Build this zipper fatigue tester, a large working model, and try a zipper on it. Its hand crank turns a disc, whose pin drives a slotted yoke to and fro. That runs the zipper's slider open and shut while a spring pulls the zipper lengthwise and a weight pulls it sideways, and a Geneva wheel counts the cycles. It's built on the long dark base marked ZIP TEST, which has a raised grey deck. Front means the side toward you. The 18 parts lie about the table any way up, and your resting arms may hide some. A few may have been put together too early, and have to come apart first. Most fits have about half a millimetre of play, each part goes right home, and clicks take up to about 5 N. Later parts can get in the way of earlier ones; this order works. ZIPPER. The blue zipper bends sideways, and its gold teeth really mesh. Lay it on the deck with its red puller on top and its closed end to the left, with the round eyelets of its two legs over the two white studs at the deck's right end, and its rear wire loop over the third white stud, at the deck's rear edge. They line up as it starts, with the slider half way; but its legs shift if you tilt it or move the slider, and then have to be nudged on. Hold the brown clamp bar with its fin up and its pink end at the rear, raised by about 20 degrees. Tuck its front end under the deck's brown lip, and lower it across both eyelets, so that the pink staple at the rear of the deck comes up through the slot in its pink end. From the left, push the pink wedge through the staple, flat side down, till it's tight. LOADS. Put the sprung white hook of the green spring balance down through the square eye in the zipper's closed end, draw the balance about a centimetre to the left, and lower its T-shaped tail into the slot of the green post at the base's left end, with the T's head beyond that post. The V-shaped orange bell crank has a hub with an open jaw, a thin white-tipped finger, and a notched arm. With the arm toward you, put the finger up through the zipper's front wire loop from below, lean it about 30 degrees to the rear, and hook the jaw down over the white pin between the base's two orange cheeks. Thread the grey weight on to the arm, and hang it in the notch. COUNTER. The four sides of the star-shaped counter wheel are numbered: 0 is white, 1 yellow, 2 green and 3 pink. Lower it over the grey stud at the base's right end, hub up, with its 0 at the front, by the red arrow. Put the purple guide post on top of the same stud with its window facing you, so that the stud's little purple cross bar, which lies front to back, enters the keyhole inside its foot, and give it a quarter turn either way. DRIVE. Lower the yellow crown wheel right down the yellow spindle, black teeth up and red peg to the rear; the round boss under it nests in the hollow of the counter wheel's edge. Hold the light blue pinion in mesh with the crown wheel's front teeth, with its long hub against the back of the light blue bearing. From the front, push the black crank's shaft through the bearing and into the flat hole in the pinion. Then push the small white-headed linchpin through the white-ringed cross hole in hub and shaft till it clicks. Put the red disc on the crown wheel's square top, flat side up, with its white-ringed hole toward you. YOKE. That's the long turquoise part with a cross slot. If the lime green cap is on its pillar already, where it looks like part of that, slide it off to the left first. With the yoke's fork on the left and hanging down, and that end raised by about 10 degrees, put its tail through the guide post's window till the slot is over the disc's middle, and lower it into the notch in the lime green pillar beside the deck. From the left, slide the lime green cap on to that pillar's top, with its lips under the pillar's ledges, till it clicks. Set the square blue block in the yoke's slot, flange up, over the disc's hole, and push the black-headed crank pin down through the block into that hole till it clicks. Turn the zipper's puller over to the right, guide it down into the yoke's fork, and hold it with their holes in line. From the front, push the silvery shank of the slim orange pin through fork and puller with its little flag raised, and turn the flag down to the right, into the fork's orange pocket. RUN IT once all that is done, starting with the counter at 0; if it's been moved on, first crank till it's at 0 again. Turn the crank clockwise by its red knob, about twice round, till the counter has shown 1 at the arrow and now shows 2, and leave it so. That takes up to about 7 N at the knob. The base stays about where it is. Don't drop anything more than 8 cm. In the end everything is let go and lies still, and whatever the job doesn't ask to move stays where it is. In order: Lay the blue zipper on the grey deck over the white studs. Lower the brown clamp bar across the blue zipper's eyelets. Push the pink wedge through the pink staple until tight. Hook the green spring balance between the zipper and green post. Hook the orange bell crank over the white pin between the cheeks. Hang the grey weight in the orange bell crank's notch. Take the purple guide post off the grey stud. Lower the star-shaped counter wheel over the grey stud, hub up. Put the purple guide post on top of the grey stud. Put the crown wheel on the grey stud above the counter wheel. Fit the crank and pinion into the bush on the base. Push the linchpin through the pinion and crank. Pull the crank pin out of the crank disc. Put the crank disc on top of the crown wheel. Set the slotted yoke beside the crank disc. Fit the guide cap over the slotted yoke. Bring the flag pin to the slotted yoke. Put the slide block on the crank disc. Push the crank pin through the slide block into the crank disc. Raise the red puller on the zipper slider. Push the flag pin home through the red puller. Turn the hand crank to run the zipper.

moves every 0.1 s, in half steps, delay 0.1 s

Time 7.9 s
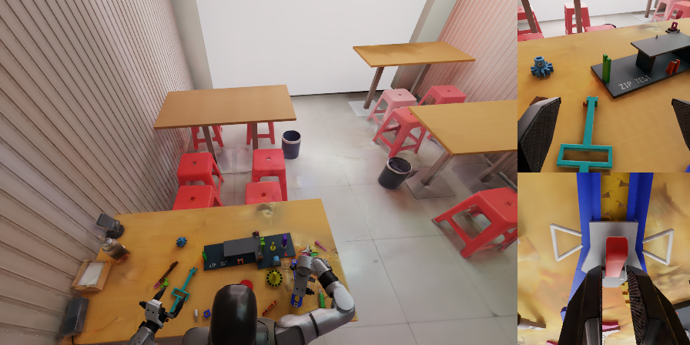C548 R536761326500600499406501533016e558705291 L410735308531525592595498469082e429744244

R492508497502544498490
R490510499502544498490
R492512497500546498490
R492518497500546500490
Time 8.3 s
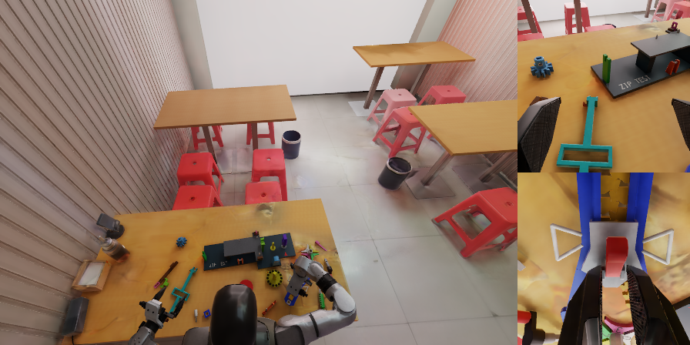C548 R535762326501600500418501557016e559705289 L410735308531525592595498469082e429744244

R492524497500542500490
R494518498502528500490e498500504
R496518498500520500490e498498504
R498518494500516500490
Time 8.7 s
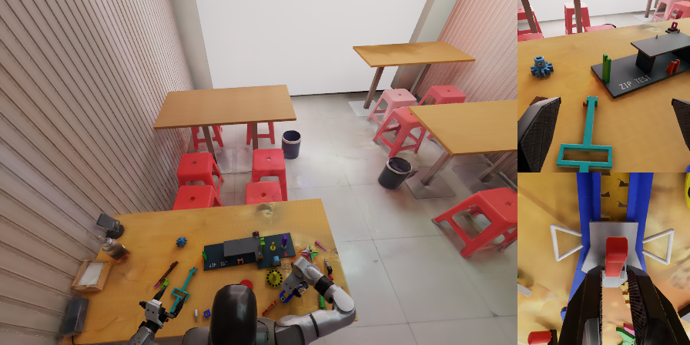C548 R534765325501600500432501573016e559706289 L410735308531525592595498469082e429744244

R497520492498514500490
R498516496500510500490
R498516498500508498490
R500512498
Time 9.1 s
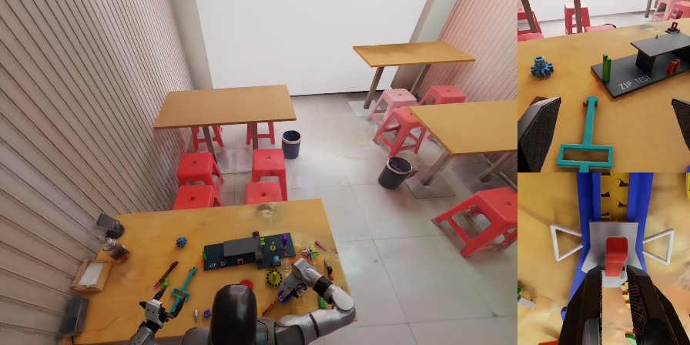C548 R534767325501600499439501579016e559706290 L410735308531525592595498469082e429744244

R500510498
R500510498
R500510498
R500510498
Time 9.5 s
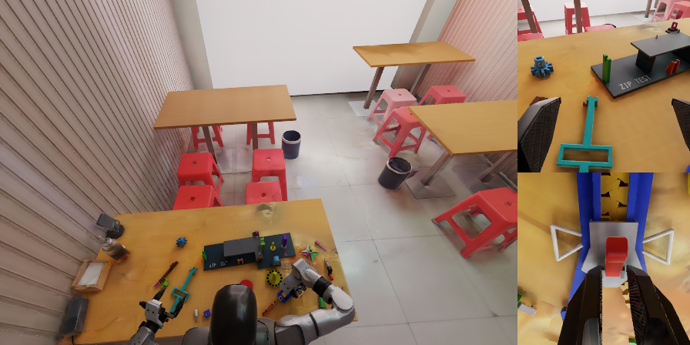C548 R533768324501600499440501580016e558707290 L410735308531525592595498469082e429744244

R502508500
R502508500
R502506500
R500504500
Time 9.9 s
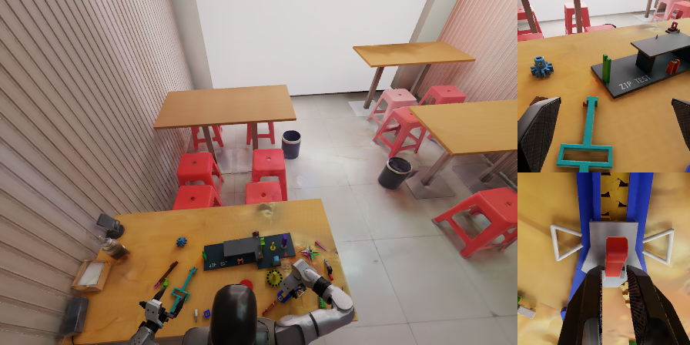C548 R533769324501600499440501580016e558707290 L410735308531525592595498469082e429744244

R500504498
R502506498
R502504498
R502504498
hold
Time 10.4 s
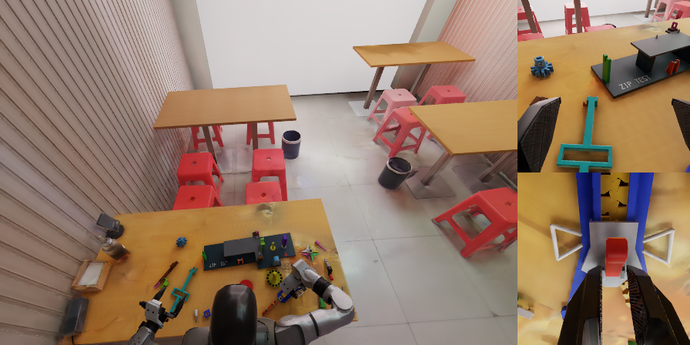C548 R533769325501600500440501580016e558708290 L410735308531525592595498469082e429744244

hold
R500500500
R500498502500500500490
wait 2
R498498502502500502517
R498498502502500502517
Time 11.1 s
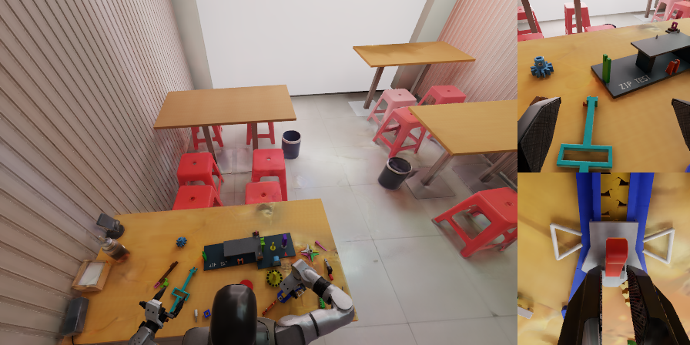C548 R533769325501600500439501580017e558708290 L410735308531525592595498469082e429744244

R500498500500500500512
hold
hold
hold
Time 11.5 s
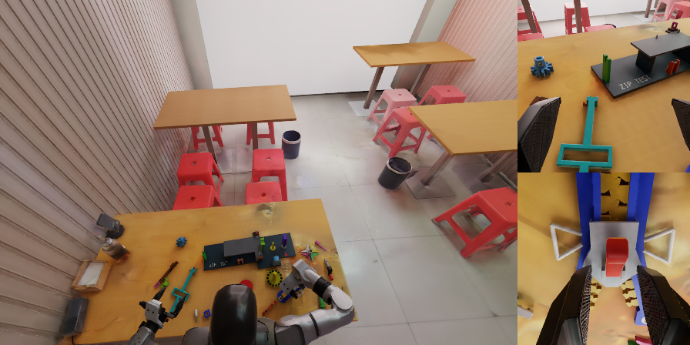C548 R534769325501600500440501580031e558707290 L410735308531525592595498469082e429744244

hold
R498490502
R498482502
R498464500
R498452498
R496450498
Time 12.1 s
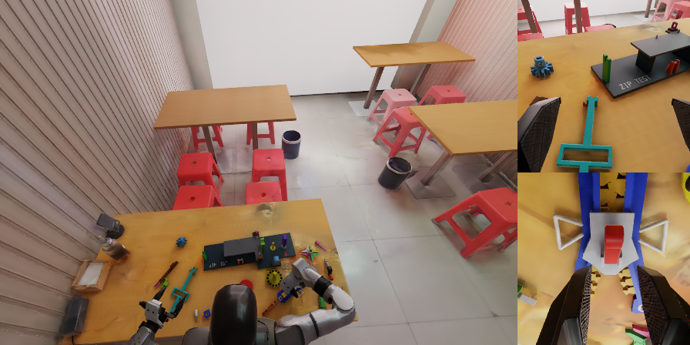C548 R534765325503600501439501579031e559705290 L410735308531525592595498469082e429744244

R494454496
R494474496
R496488498
R496498498
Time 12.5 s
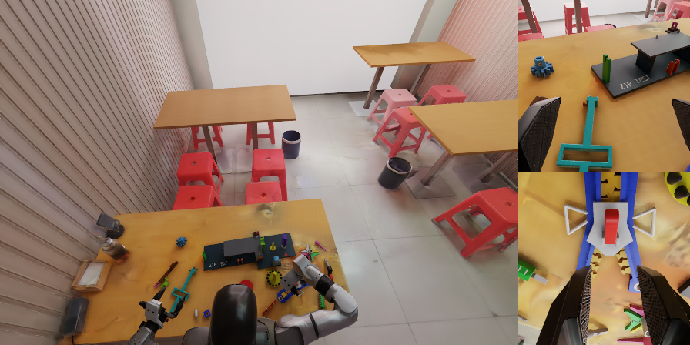C548 R534758325502600501440501580031e559701289 L410735308531525592595498469082e429744244

hold
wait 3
R498502498e500500498
R500504494498502504500e502502496
R501508488493504508500e503504492
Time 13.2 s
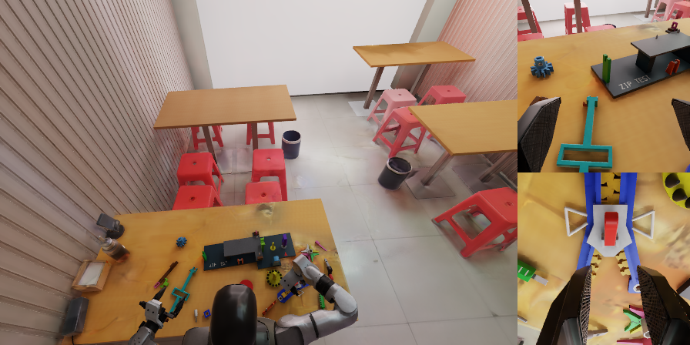C548 R533758325502600500440501580031e559702289 L410735308531525592595498469082e429744244

R501508484489506511500e505506490
R501508482489510515500e505506488
R500508478487512519500e505508484
R500506476484512523500e505508480
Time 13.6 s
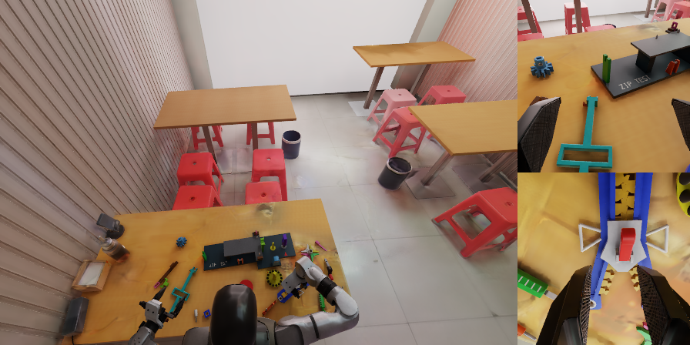C548 R534760320495600492443504582031e560703286 L410735308531525592595498469082e429744244

R500502478486514525500e506508478
R500500476486516527500e506508476
R500496478488520529500e506506472
R501490482492522531500e506504470
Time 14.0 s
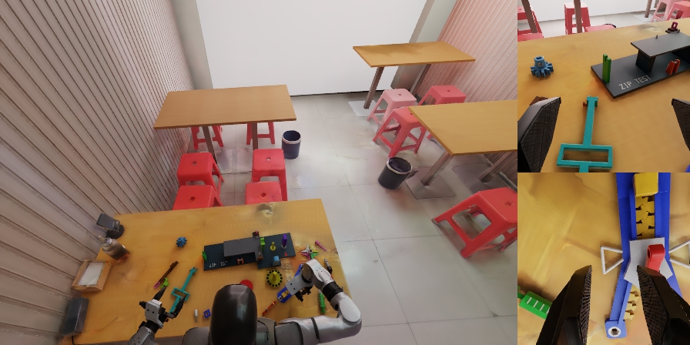C548 R535762314479596482451505587031e561704282 L410735308531525592595498469082e429744244

R503484484494522532500e506500468
R507478490498524532500e504498468
R510474497502526530500e504494468
R516470499506526529500e504492468
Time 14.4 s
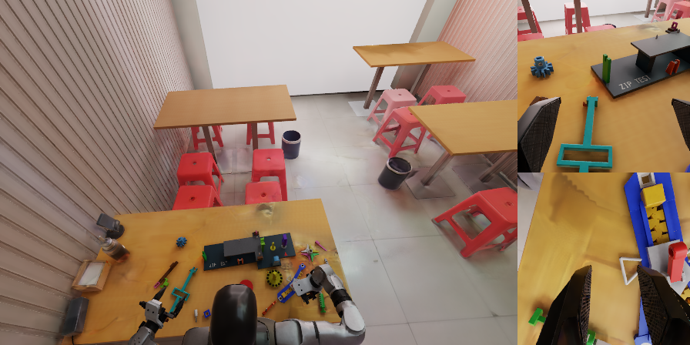C548 R536761309460589480464504593031e562704276 L410735308531525592595498469082e429744244

R522464506510526527500e502488470
R525460510514526523500e502486472
R529458512517524519500e500484474
R531456514519524517500e500482476
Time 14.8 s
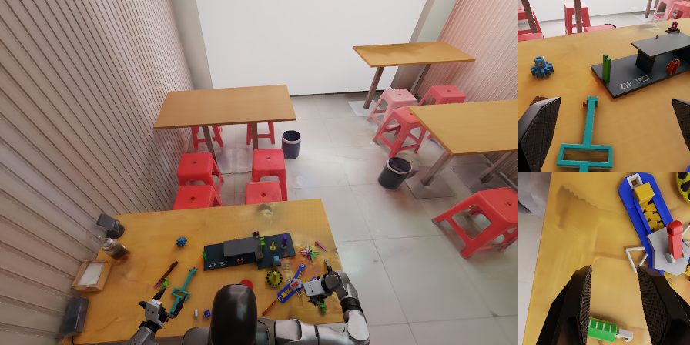C548 R541756307445583490479498598031e563702270 L410735308531525592595498469082e429744244

R533456516519522513500e500482478
R533456514519520509500e497482482
R533458514520518507500e497482484
R531460512520516505500e497482486
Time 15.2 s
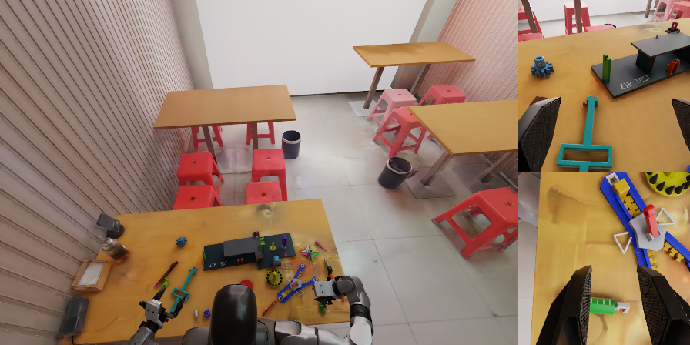C548 R547750308440580505492488599031e562699266 L410735308531525592595498469082e429744244

R527464512518514503500e497486490
R523470512516510501500e499488492
R519476511512508501500e498492494
R514484507508506503500e498494496
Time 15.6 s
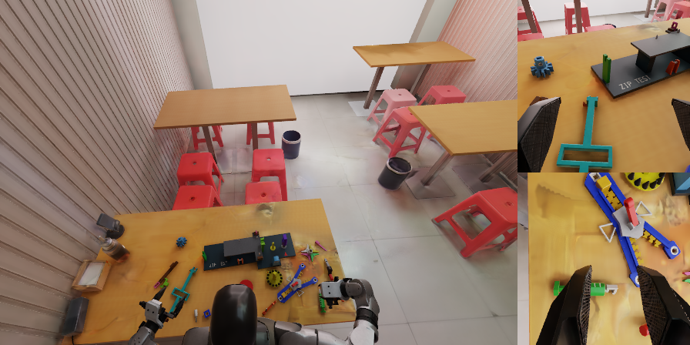C548 R551744310439578516499479598031e562696264 L410735308531525592595498469082e429744244

R508492503504504502500e500496498
R504498498
R504500498
hold
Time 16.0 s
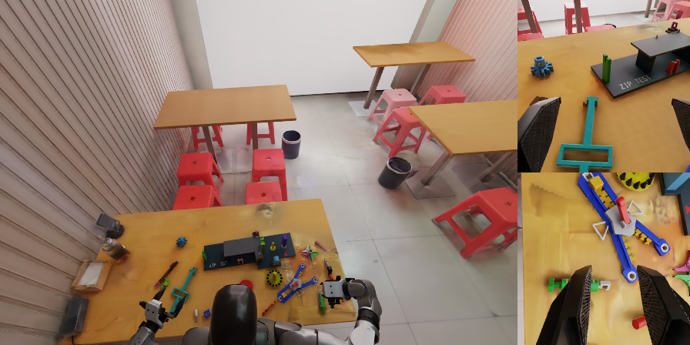C548 R552743310439577518500477597031e562695264 L410735308531525592595498469082e429744244

hold
R502502498
hold
hold
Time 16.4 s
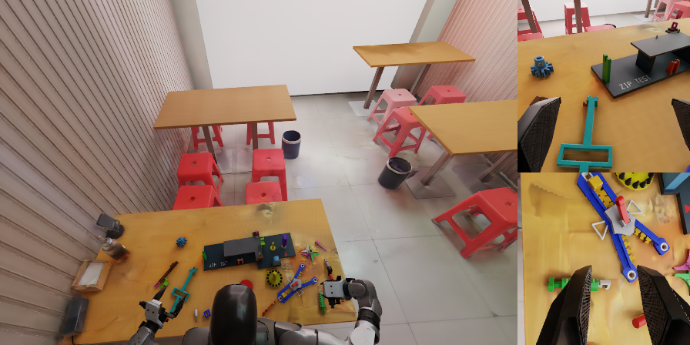C548 R553743310439577519501477597031e562695264 L410735308531525592595498469082e429744244

hold
L502500502e500500502
L503500510502500496500e500502504
L508500521507502490500e501506510
L514500533509502485500e503510516
L521500544514504479500e504512522
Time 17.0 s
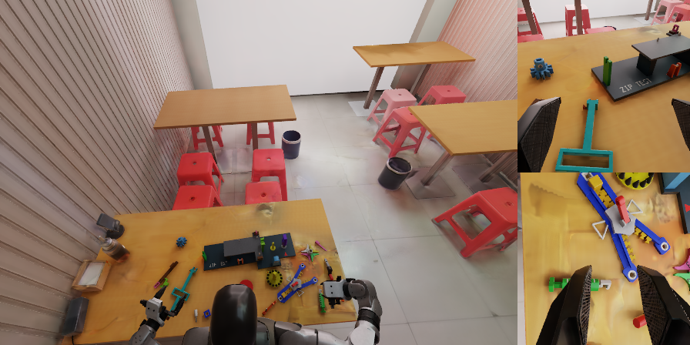C548 R553743310439577519501477597031e562695264 L410735311531523592595496469082e429744245

L528500554514506475500e506514527
L535498563516508471500e506514533
L545496571516508467500e507516537
L556494578515510463500e511516541
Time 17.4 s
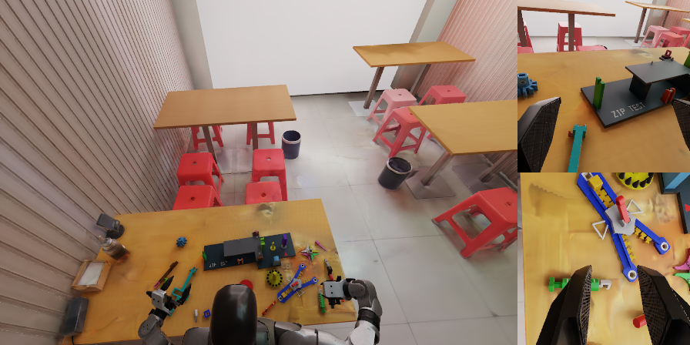C548 R553743310439577519501477597031e562695264 L414735321535510593593485467082e430747250

L568492583513512461500e511516547
L582490586509516459500e512514551
L596488587505518458500e514512555
L612486586501522458500e516510559
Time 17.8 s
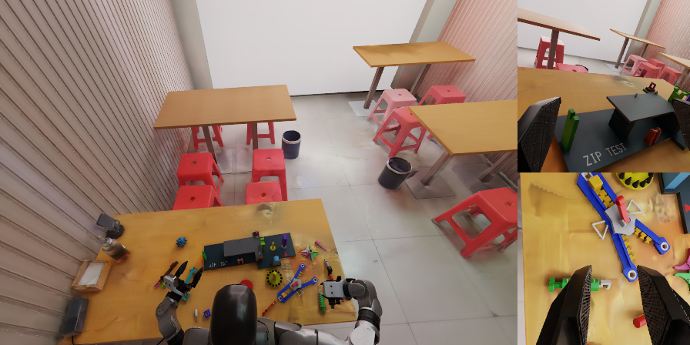C548 R553743310439577519501477597031e562695264 L425734336540495592586468461082e432749259

L628484582497526460500e520508562
L645482573493530463500e521504564
L662480562488534467500e523500564
L677480547484538475500e525496564
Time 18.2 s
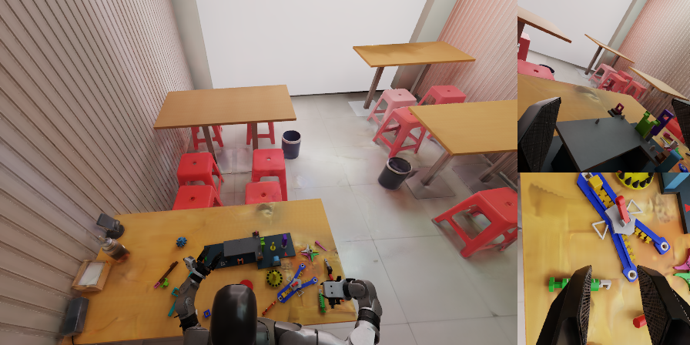C548 R553743310439577519501477597031e562695264 L446732351549487586571449452082e435751270

L688480530479540482500e527492564
L698484509479544490500e529488564
L702492485476546500500e530484560
L697500464477544510500e532480559
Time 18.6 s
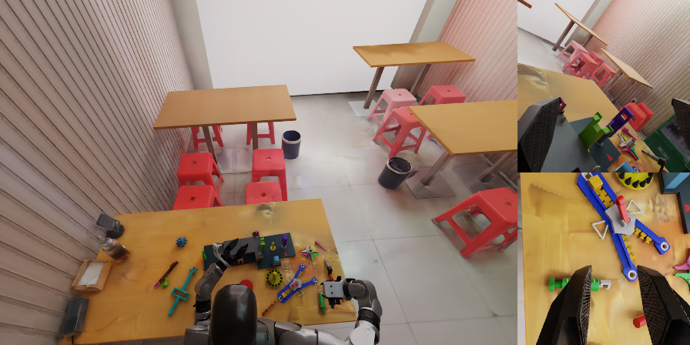C548 R553743310439577519501477597031e562695264 L477730357565493575555437446082e439749281

L689508444478544520500e532478555
L676520429482542529500e532474553
L659532415485540537500e533472549
L635544408491536543500e533472543
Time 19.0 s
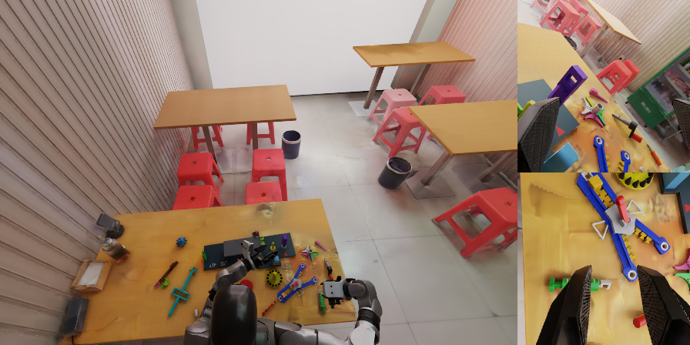C548 R553743310439577519501477597031e562695264 L508733349581512558551437442082e445745290

L611552406494532548500e533470539
L587560410500530552500e531470536
L564564415504526552500e530468532
L544564425508522553500e528470528
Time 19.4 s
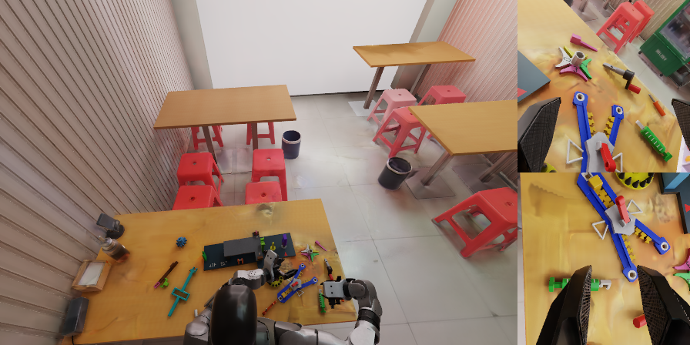C548 R553743310439577519501477597031e562695264 L525743334582539543558452434082e450740297

L527562436512518551500e526472524
L514556449516514549500e526472522
L501552460517510545500e523474518
L494544471517508539500e519478515
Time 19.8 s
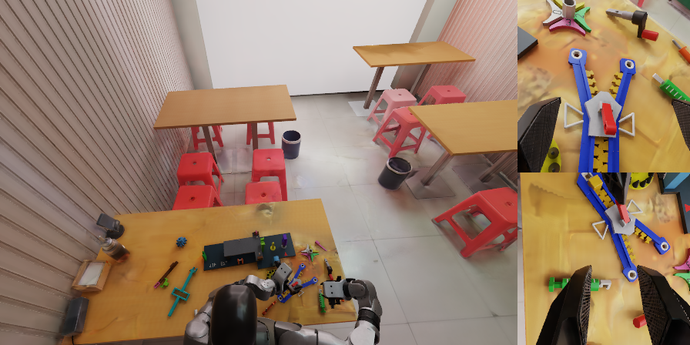C548 R553743310439577519501477597031e562695264 L528754324569560540563477425082e453736301

L491534481516506533500e517480511
L493522487514506525500e515482509
L497512492513504519500e514486507
L500504496509504511500e510490505
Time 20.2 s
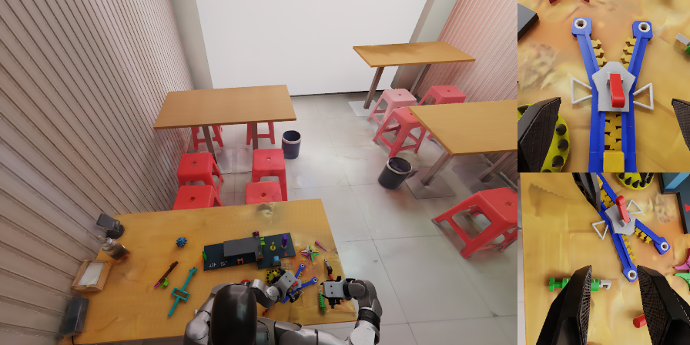C548 R553743310439577519501477597031e562695264 L526761321557570543563496422082e456733303

L504496498506502504500e508492503
L506492500
L506488500
L508488501
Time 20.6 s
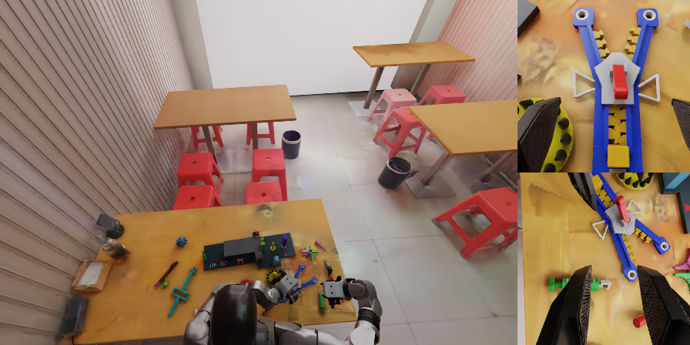C548 R553743310439577519501477597031e562695264 L525763321554571544562501422082e456732303

L508486501
L506490500
L504494500
L504496500
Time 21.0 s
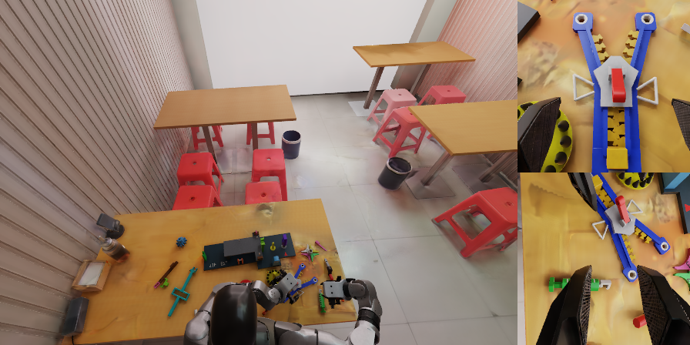C548 R553743310439577519501477597031e562695264 L526762321555571545562502422082e457732304

L502496500
hold
hold
hold
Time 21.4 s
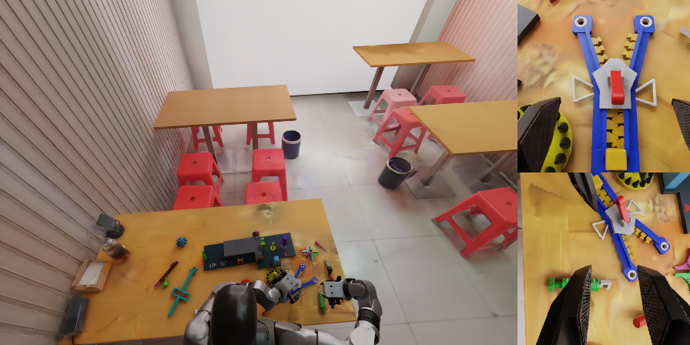C548 R553743310439577519501477597031e562695264 L526761321555570545562501422082e457732304

L508512507498502500460
L515524511496502498460
L521534520498500500462
L522538524502498502481
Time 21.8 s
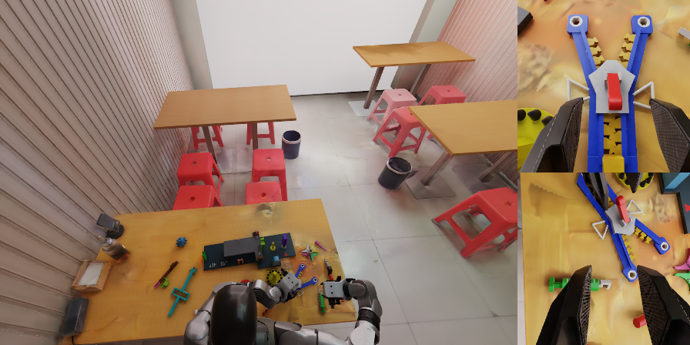C548 R553743310439577519501477597031e562695264 L528763322556571542561498421043e458731303

L520534524504498502492
L516532523
L509522517
L503512510
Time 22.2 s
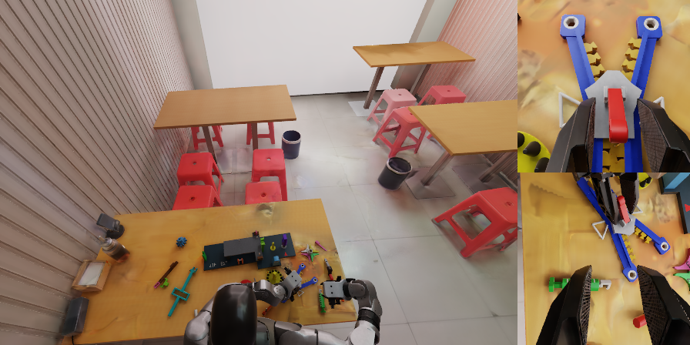C548 R553743310439577519501477597031e562695264 L532768325556571543562498421029e461731303

L500506506
L500502502
L500502502502502502477
L498502502502502502477
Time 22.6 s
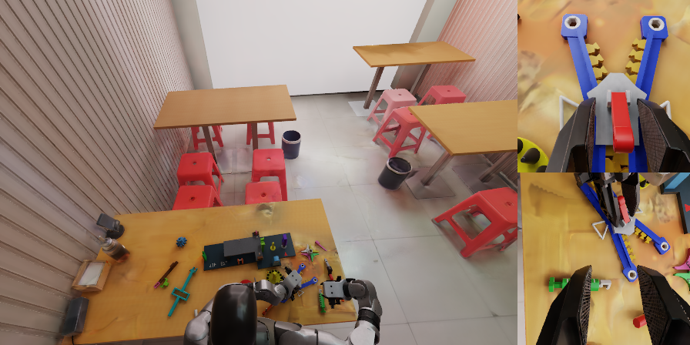C548 R553743310439577519501477597031e562695264 L532769325556571543562499422023e462731302

L498502500502500502490
L498502500502500502492
L498502500500500500492
L498502498500500500492
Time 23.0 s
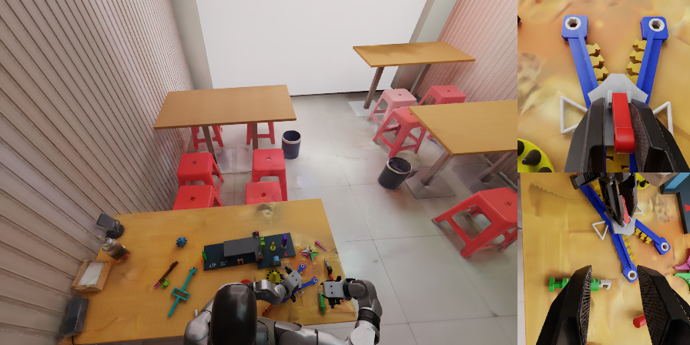C548 R553743310439577519501477597031e562695264 L533769326556571544562500421016e462731302

L498496498
L498488500
L498472502
L500456502
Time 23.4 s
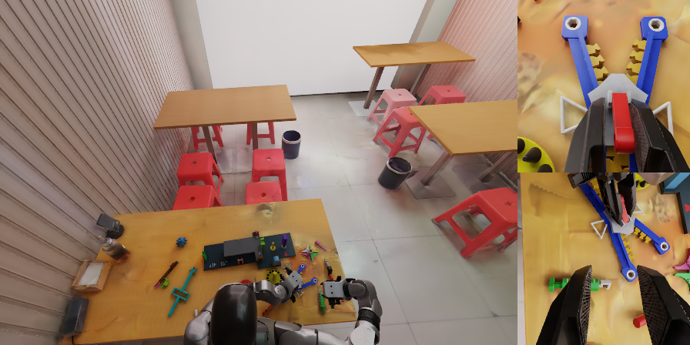C548 R553743310439577519501477597031e562695264 L532768325555571544561501421016e462730303

L500454500
L500460500
L500476502
L500488502
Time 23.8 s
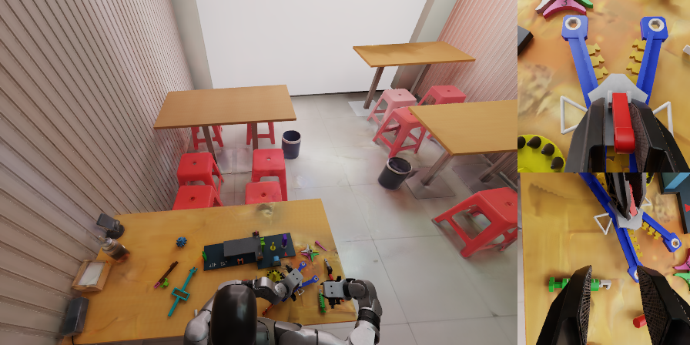C548 R553743310439577519501477597031e562695264 L532762325556571544561501421016e462728304

L500494502
L500494502
L500494502
L502494502
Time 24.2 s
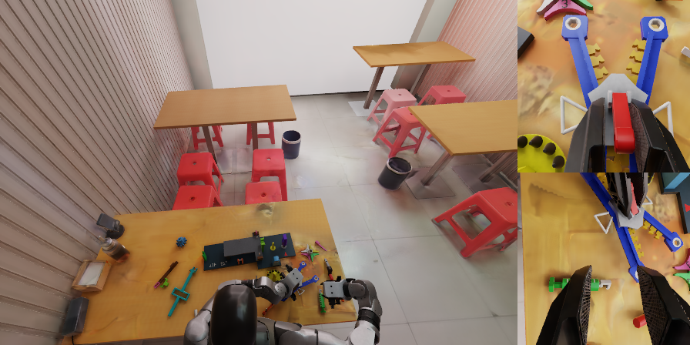C548 R553743310439577519501477597031e562695264 L532761325556571544561501421016e462728304

L502496502
hold
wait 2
L498484502
L498468502
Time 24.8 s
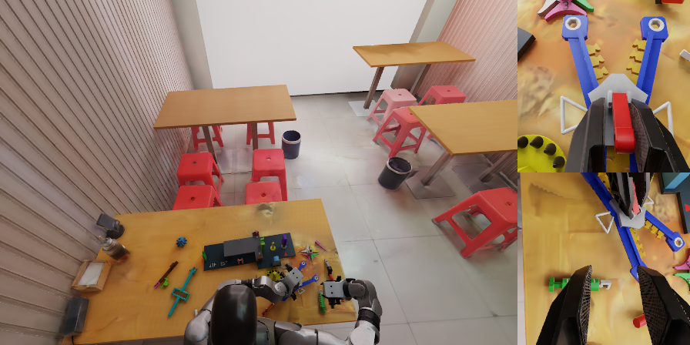C548 R553743310439577519501477597031e562695264 L532760326556571544562500421016e462728305

L490448503500504500490
L486438505
L475434508498508500490
L471436510498510500490
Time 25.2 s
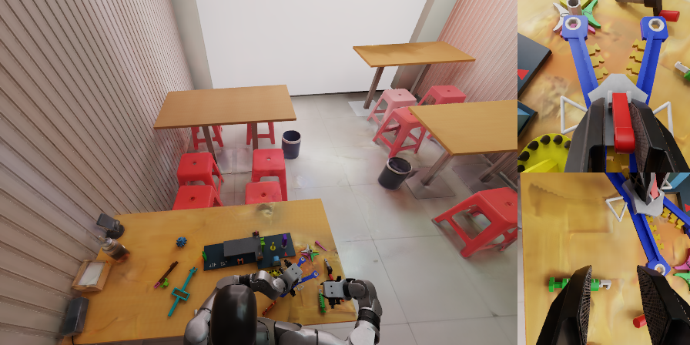C548 R553743310439577519501477597031e562695264 L531751327556570544561500421016e461724307

L463442515498510500490
L459446517498510500490e477486512
L452452521498512500490e473490510
L448456526498514500490
